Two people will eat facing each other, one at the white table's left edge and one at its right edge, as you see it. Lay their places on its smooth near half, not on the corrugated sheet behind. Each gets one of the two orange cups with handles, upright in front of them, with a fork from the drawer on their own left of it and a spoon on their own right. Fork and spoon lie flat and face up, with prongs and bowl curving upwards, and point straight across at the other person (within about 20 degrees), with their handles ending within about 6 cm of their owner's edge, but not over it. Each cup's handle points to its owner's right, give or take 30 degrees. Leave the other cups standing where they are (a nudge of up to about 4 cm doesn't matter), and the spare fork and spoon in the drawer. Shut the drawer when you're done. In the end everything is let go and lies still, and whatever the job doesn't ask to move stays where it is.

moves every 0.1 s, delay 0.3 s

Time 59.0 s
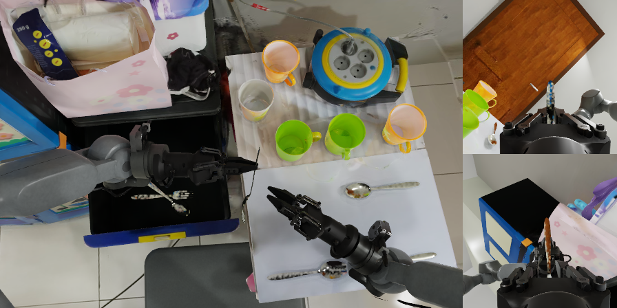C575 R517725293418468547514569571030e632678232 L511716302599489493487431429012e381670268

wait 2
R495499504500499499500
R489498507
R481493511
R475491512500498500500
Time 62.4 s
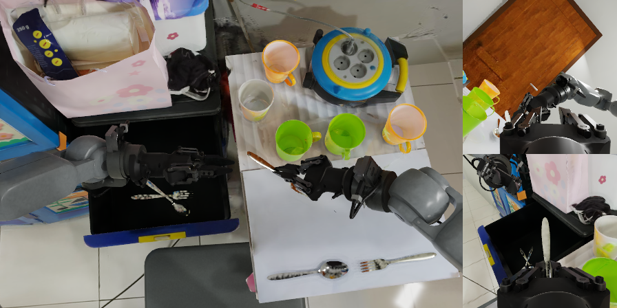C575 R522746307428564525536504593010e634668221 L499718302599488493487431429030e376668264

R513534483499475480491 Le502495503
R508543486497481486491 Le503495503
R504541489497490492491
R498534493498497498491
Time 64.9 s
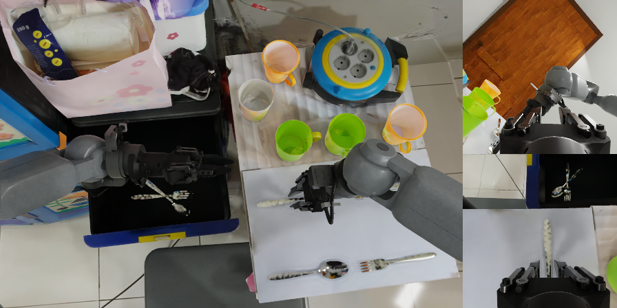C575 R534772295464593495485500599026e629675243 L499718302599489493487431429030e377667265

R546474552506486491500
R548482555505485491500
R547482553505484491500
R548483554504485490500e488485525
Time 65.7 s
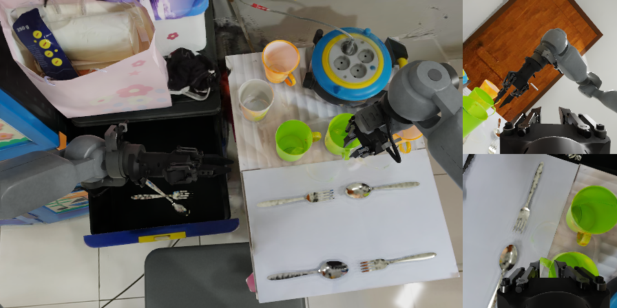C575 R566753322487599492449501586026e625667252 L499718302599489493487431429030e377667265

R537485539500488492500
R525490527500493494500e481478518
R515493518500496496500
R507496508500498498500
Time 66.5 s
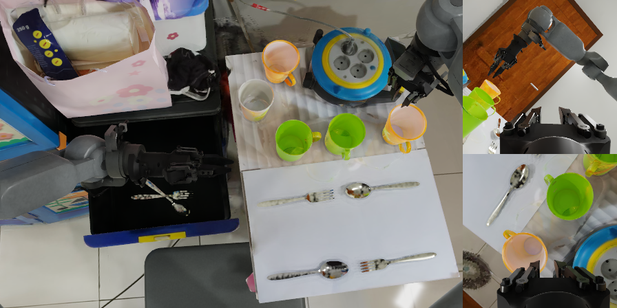C575 R591745346508599491427511568026e614651267 L499718302599489493487431429030e377667265

R500514497
R501526494
R501533494e495496505
R502527494e493491506
R504515497
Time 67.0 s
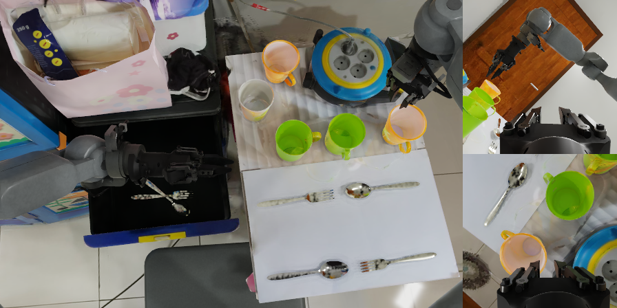C575 R591748346507599492428511568026e614652267 L499718302599489493487431429030e377667265

R500505501500499500474
R500503500499500500474
R500501500500500500484e495492503
Re496492502
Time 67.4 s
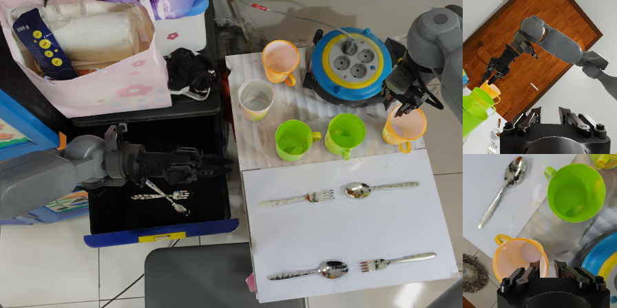C575 R592757344507599491428511568021e613650268 L499718302599489493487431429030e377667265

hold
hold
hold
hold
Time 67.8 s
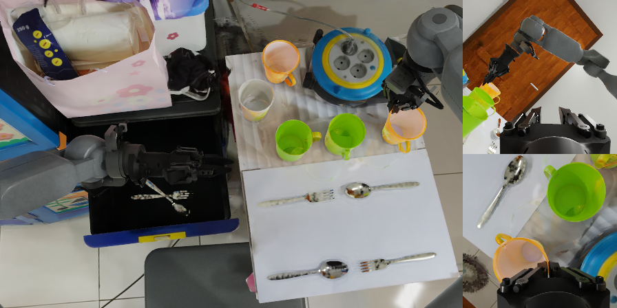C575 R592758344508599491427511568005e612648269 L499718302599489493487431429030e377667265

hold
R500492499
R500483498
R492477481
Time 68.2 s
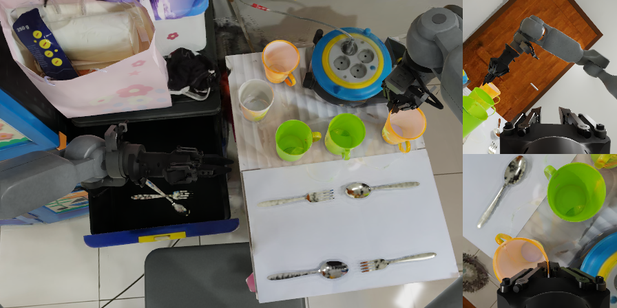C575 R592758344508599491427511568005e612648269 L499718302599489493487431429030e377667265

R484475464500499500496e514478474
R477484449e518479468
R476490443501498500496
R467495442
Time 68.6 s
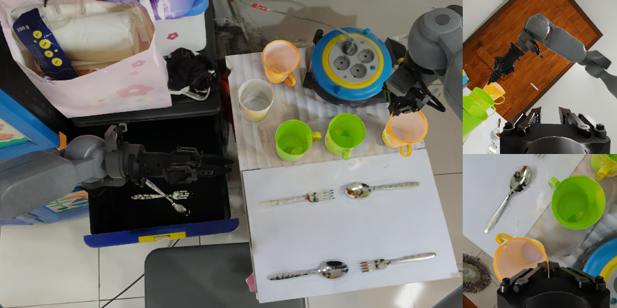C575 R589752339507599490427512568005e614646265 L499718302599489493487431429030e377667265

R460495445500498500496e508489480
R454495451500497500496e497481493
R451494456501497500496
R448493459501497500496
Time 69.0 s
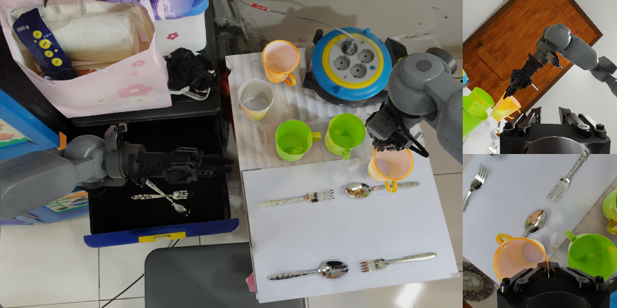C575 R574749314507599490427512567005e620641254 L499718302599489493487431429030e377667265

R445494461500497500496
R444494463500496499496e468471525
R444495463500496499496e461470528
R450499466501496498496
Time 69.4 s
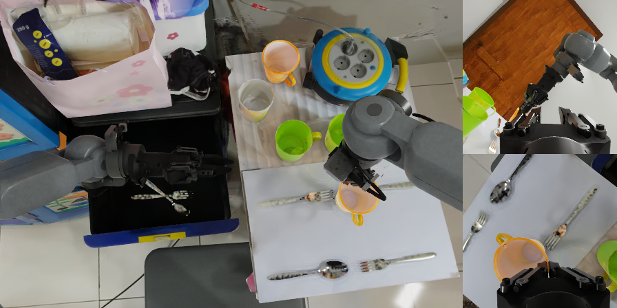C575 R556748299507599491426511566005e617635255 L499718302599489493487431429030e377667265

R453505468501497499496
R473517479500497499496
R491526492500497499496
R500523498
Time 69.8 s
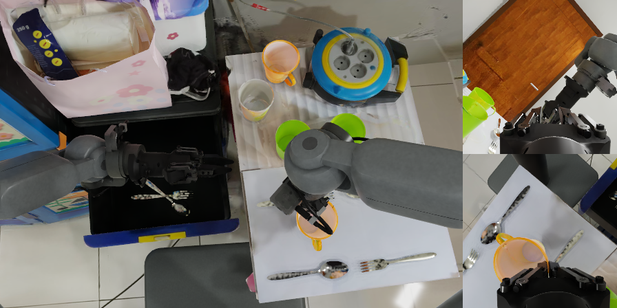C575 R531748284507599492425511565005e604628267 L499718302599489493487431429030e377667265

R502517498
R501508500
R501502501e495496502
Re496495501
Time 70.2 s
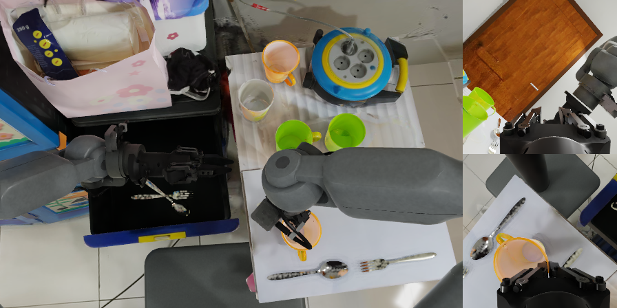C575 R528756282507599492423511563005e598629273 L499718302599489493487431429030e377667265

R502501500
R502500500
R502500500
R502500500
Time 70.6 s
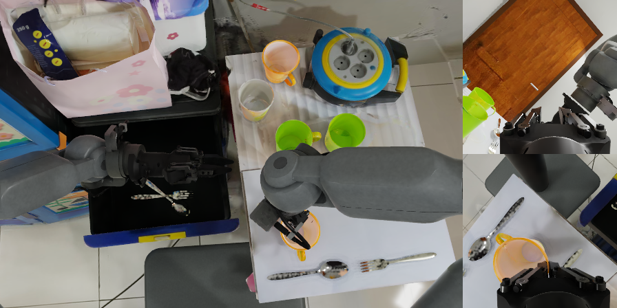C575 R528757282508599492423511563005e597629274 L499718302599489493487431429030e377667265

hold
hold
R501500500500500500526
R501500500500500500526
R500500501500500500521
R499499501500500500506
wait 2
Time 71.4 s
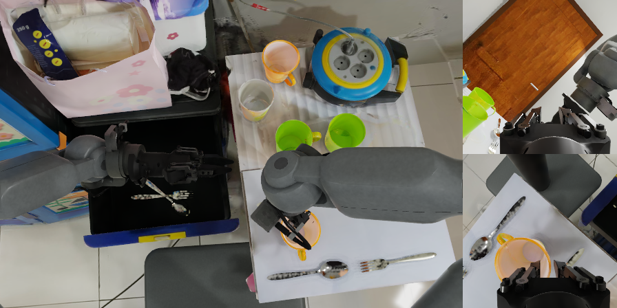C575 R529757282508599492423512563027e597629274 L499718302599489493487431429030e377667265

hold
R498491501
R498482501
R497465514502499501500
R497454524504498501500
R496466549508497501500
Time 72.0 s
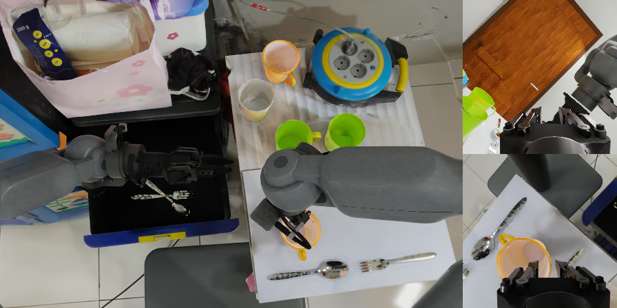C575 R528754282509599491423512563029e597627272 L499718302599489493487431429030e377667265

R496483565510495501500
R498493570510495501500
R500496568510495500500
R502498567510495500500
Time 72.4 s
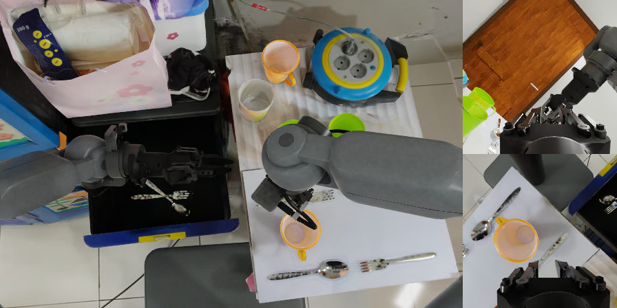C575 R528741295508600498420508560029e598622269 L499718302599489493487431429030e377667265

R502499566510495500500
R504502567512494499500
R505503567513493498500
R510508563514492498500
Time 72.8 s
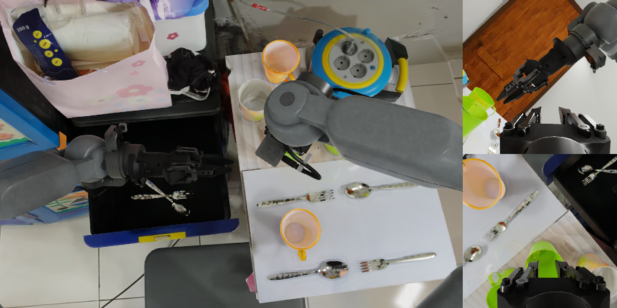C575 R528739327507599516414497552029e594623272 L499718302599489493487431429030e377667265

R513511563516491497500
R516514551515492496500
R515515541513493497500e503515507
R512512526509495498500e504513505
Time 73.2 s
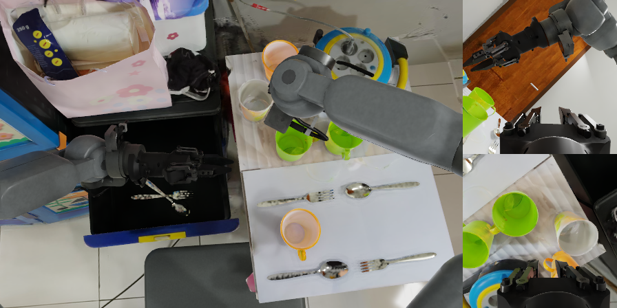C575 R531740352506593536409491540029e591625275 L499718302599489493487431429030e377667265

R510510515505498498500
R505505507
R502503502
hold
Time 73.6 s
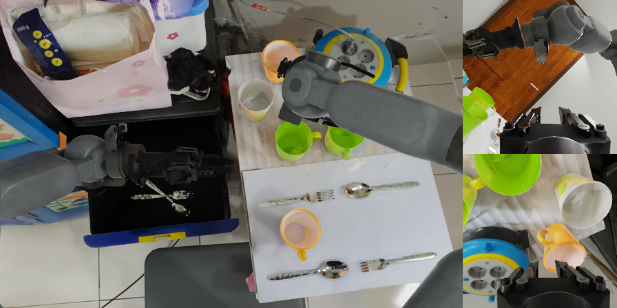C575 R536744367506585552405489530029e592629278 L499718302599489493487431429030e377667265

hold
R502506507
R502512514
R503525519
R503534521
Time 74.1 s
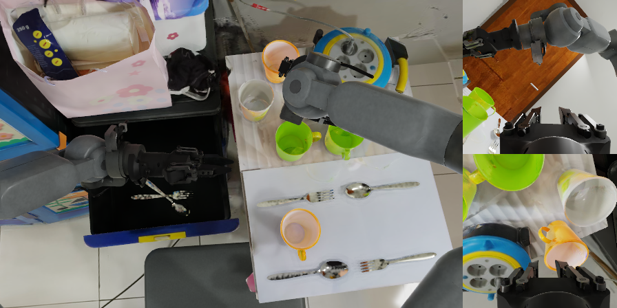C575 R536745368506585553405489529029e591630279 L499718302599489493487431429030e377667265

R503531512
R502522504
R500510502500500500470
R501504501500500500470
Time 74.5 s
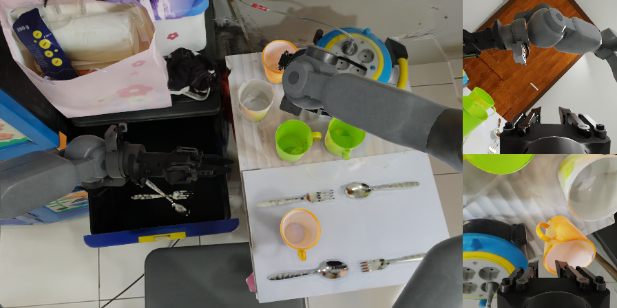C575 R537754376506585553405489529029e588635283 L499718302599489493487431429030e377667265

R501501500500500500481
R501501499500501500495
R501501499500501500495
R501501499500500500495
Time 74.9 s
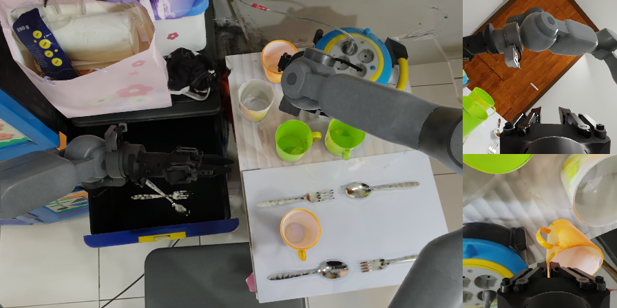C575 R537757377506585553405489529006e586637285 L499718302599489493487431429030e377667265

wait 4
R500492499498498499495 L496507495503499504500
R500484499498496498495 L491514490505499509500
R500461502497492497495 L480528481510498518500
R500443504496489496495 L472539473515497525500
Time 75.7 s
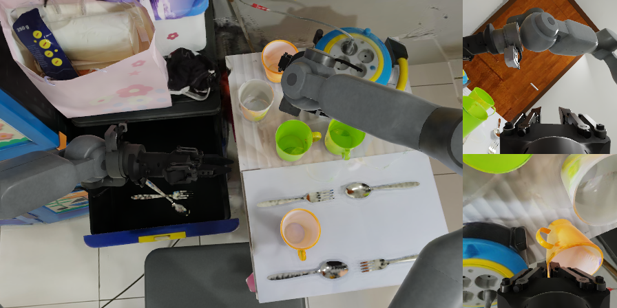C575 R537757376506585552405490528006e587636284 L499719301599491493489432428030e375665263

R503429505495484496495 L467542467516498527507
R505428500494480495495 L468543464516500528507
R517449486493473495495 L468544464516502529508
R526472472490466496495 L469543463516503530500e484487460
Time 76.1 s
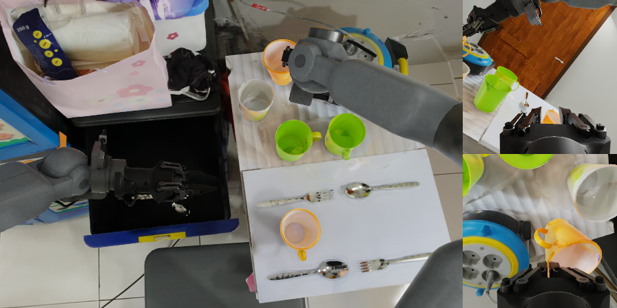C575 R538744373504589545401497515006e589629280 L490733294598520497509446417031e369658254

R535491462489464498495 L469543464515504530505e487493464
R537492462491464499495 L471541463514505529500
R543493453491457499495e494467473 L470543463514506530505
R549494442489451500495e506481475 L471543461512508530500
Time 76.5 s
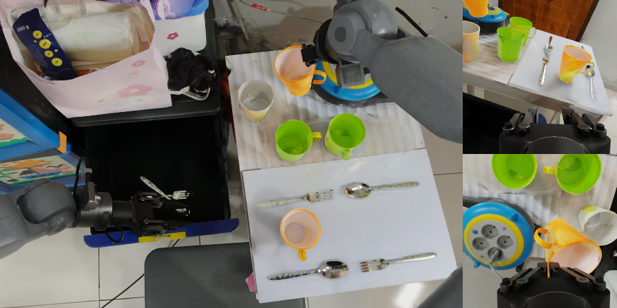C575 R544730363490595529406500467006e594619269 L473756279576565507524481405040e363649240

R554495434489447503495e515491477 L470544461510508529506
R557496427488444504495e522500479 L469547462510508528500
R560498424490445507495e530509481 L467549468510505521500
R558498430493449509495e533517484 L467550475511503514500
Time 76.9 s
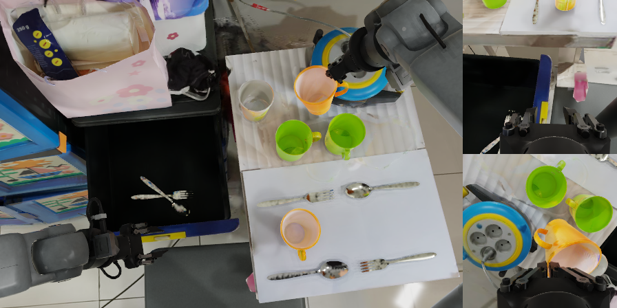C575 R551728353479596519427497432006e594612263 L459773269546587517518510402045e363648240

R550501445497459512495 L465547484511499509500
R537502455500464515495 L469541489509498504500
R535511455500467514495 L477529493506498502500e504523506
R534518452500469512495 L483519495504499502500e507514511
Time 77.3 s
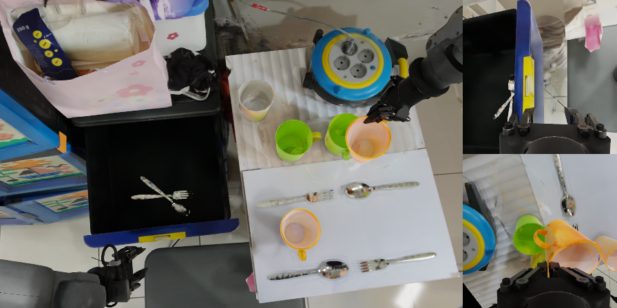C575 R569728325465593488493484402006e603615256 L445793260522592533507533406048e367660251

R530526453500473508495 L494508498
R527532455500478504495 L497504498
R523537458499482502495
R519539464499485502495 Le508499513
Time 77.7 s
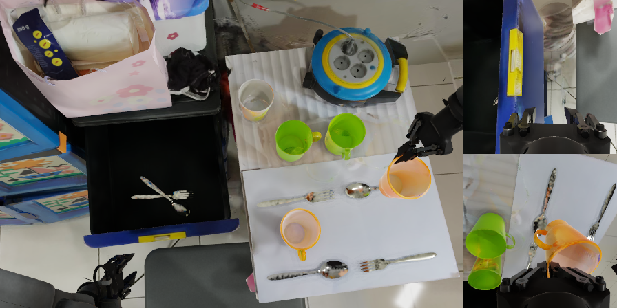C575 R584733305460586468544487411006e614626251 L438803258519589542508541409048e368669253

R509535480499492502495e515528495 Le510498515
R499531494
R498521501
R500514501
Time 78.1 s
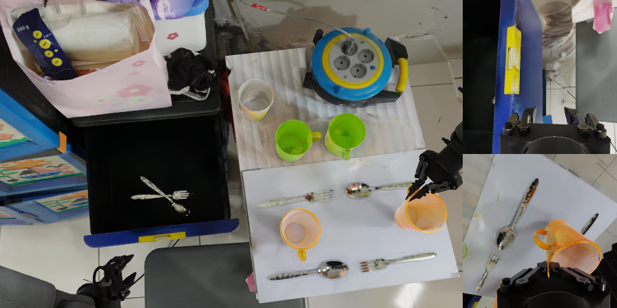C575 R593748289468585458565488425006e621634247 L437803258519589542508541409048e369670255

R500506503 Le508498512
R501502502 Le508498511
R502501500
R502501500
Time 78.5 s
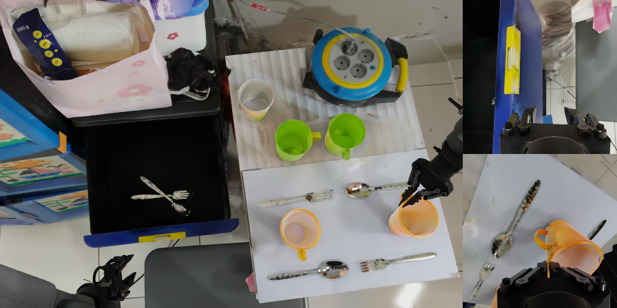C575 R592756288467584458566489425006e623640248 L437803258519589542508541409048e370670256

R502501500
R502501500
R502501500
R502501500
R502501500
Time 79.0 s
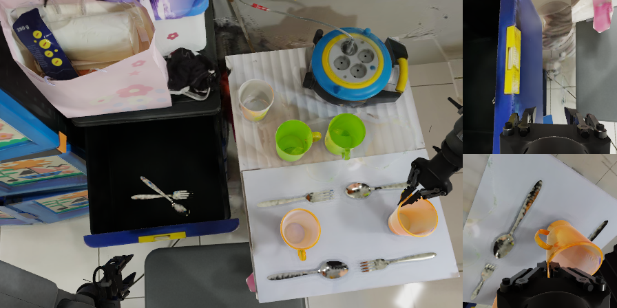C575 R592756289466584458565489425006e623641248 L437803258519589542508541409048e371669258

R502501500
R502501500
R502501500
R502501500
R502501500500499499525 L499500507
R502500500500499499525 L498500515
R502499500501500500520 L497499523
R501499501501500500506 L497499527
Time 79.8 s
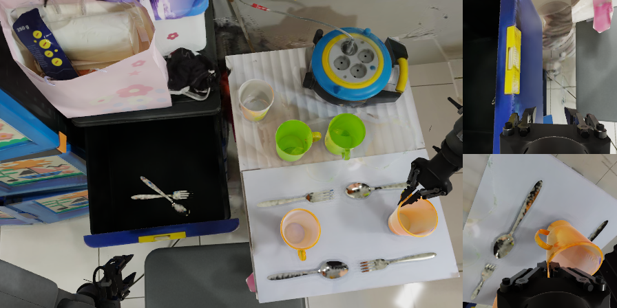C575 R592757289467584458566489425009e623641248 L437803259519589542508541409048e372668259

R502490503 L495499536
R503481505 L494499546
R506468511502499494500 L492498557
R508459513504498490500 L491498560
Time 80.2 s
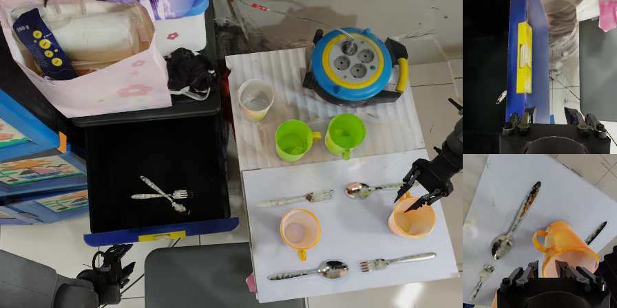C575 R593756288467584458566489426030e623640247 L436804266519589540508539408048e373665260

R505465512504497491500 L491498560
R504477508503498493500e488473499 L491497561
R503489502502499496500e489479502 L491497561e503497503
R502495501 L491497561e503500503
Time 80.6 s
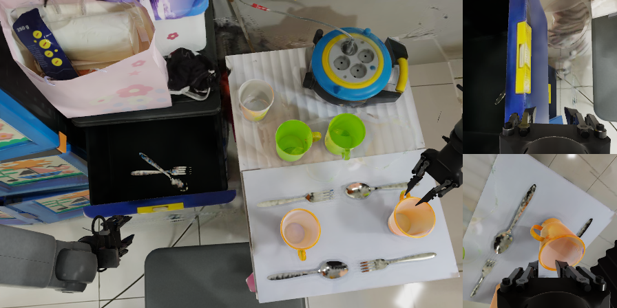C575 R595743292476588459566484426030e621634246 L434804287520590540508539408048e377659264

L491497560
L491498558
L492498548
L494499539
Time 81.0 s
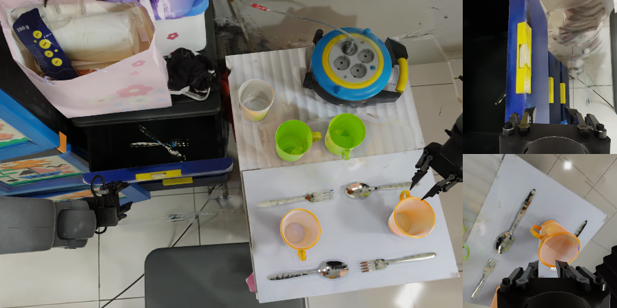C575 R596740293480590461566482427030e619628246 L432804307520589540508540409048e379657266

L496500526
L497500519e500505501
L497500514e499505500
Re497496502 L497500513
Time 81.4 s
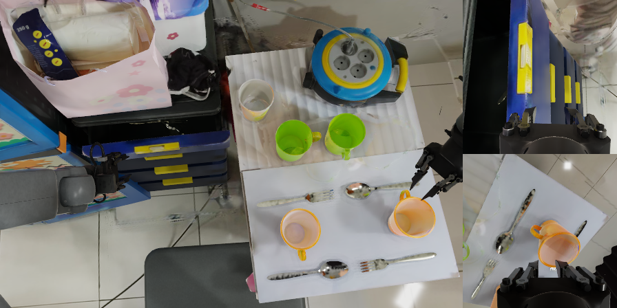C575 R596740292480590461566482427030e619628246 L430803324519589542508541409048e383657270

Re497496502 L498500509
L499500504
L499499503
L499499503
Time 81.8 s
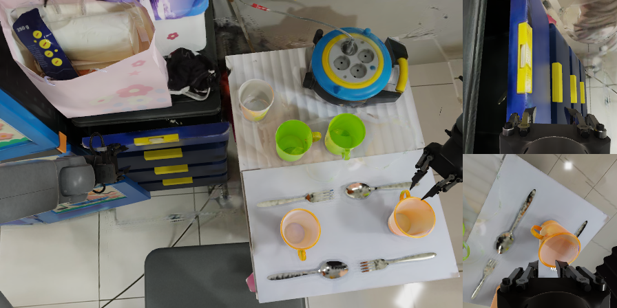C575 R596740292480590461566483427030e618628246 L430803328519589541508541409048e383658271

L499499503
L499499503
L499499503
L499499503
L499499503
L499499503
L499499503
L499499503
L499499503
L501494495
L502488486
L505481471
L507478459
L507482465
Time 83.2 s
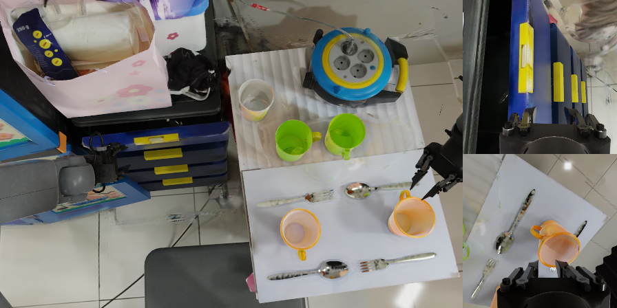C575 R596740293480590461566483427030e618627246 L430802328519588543508542410048e383657270

L506489475
L503495488
L502499493
L501500496e497502496
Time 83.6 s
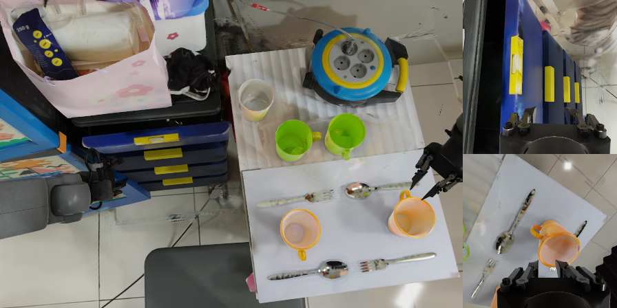C575 R596740293480590461566483427030e618627246 L431794317519588543508542410048e378651264

L501501496
L502501496
L502502496
L501501496
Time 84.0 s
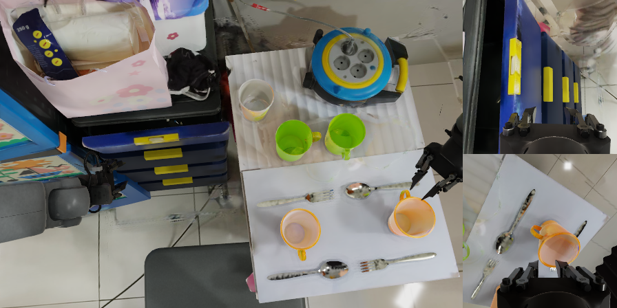C575 R596740293480590461566483427030e618627246 L431793316519588543508542410048e376650262

L500501497
hold
hold
hold
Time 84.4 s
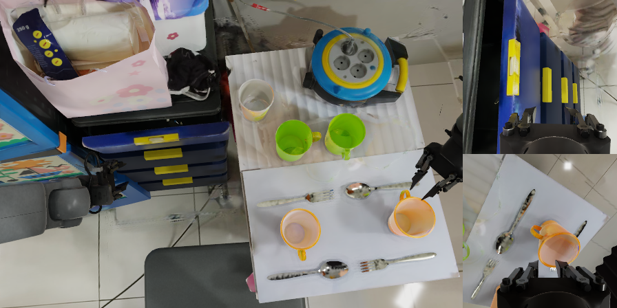C575 R596740293480590461566483427030e618627246 L431793315519589542508541409048e376650262

hold
hold
hold
hold
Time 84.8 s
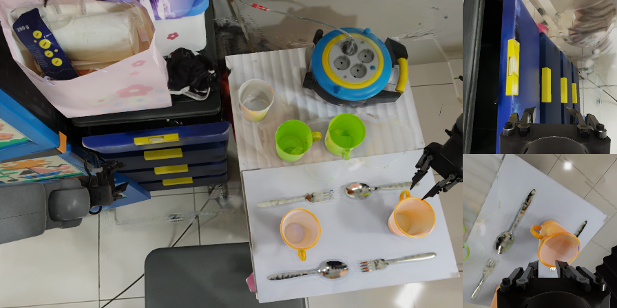C575 R596740293480590461566483427030e618627246 L431793314519589542508541409048e376650262

hold
hold
hold
hold
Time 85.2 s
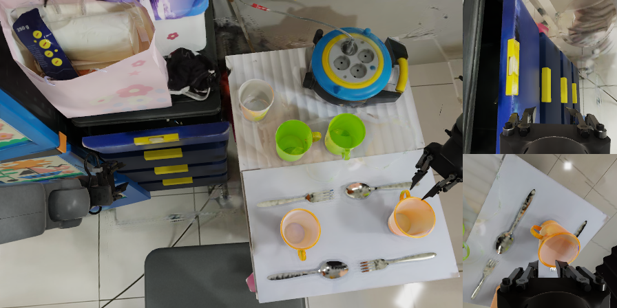C575 R596740293480590461566483427030e618627246 L431793314519589542508541409048e376650262

hold
hold
hold
hold
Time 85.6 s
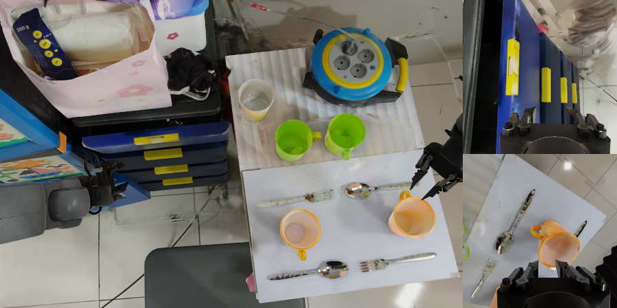C575 R596740293480590461566483427030e618627246 L431793314519589542508541409048e376650262

done
